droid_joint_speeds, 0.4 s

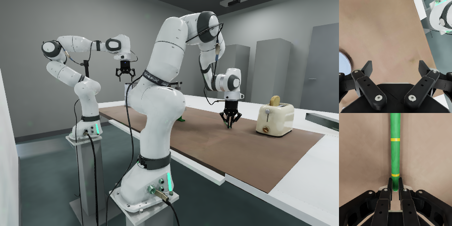R joints 0 21 5 -114 -3 135 -35, 602 -350 16, -1 0 -100, 70 -72 0, 13. L joints -44 -58 23 -145 20 90 89, 282 398 271, 0 1 -100, -90 43 1, 87. Camera -346 -914 327, 62 75 -22, 77 -64 0

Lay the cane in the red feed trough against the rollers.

[-0.01, -0.16, 0.01, 0.08, 0.02, -0.24, -0.02, 1.00, 0.00, 0.00, 0.00, 0.00, 0.00, 0.00, 0.00, 0.00]
